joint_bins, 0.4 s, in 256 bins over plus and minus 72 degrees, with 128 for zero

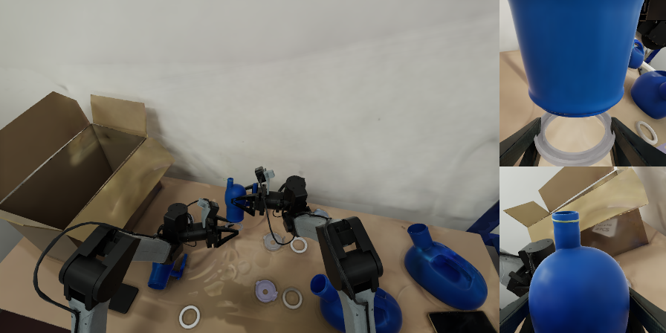R joints 17 128 78 54 -67 33, 460 -11 197, 11 99 2, 86 -9 -50, 66. L joints -21 123 58 47 53 -12, 406 8 101, 24 -95 -18, -85 -30 44, 56. Camera -42 -52 864, 69 0 -73, 0 -100 0

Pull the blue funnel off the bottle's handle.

128 128 128 128 128 128 65 129 120 119 119 117 133 40
